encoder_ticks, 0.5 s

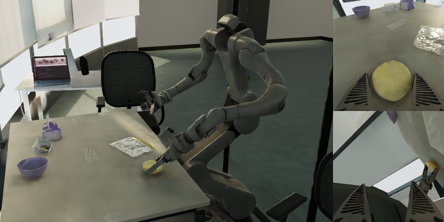R joints -86 -39 -11 -91 152 -56 7, 449 -61 215, 57 79 24, -34 49 -81, 119. L joints 81 65 5 -104 -41 32 -29, 529 287 26, 54 -45 -71, -65 -76 -1, 119. Camera 976 1682 834, -33 -88 -34, -94 35 0
1069,1607,1924,1017,3775,1407,2132,119,2967,2788,2103,859,1581,2410,1716,119

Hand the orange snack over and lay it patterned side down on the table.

1069,1607,1924,1017,3775,1407,2132,120,3074,2828,1989,826,1542,2407,1706,120
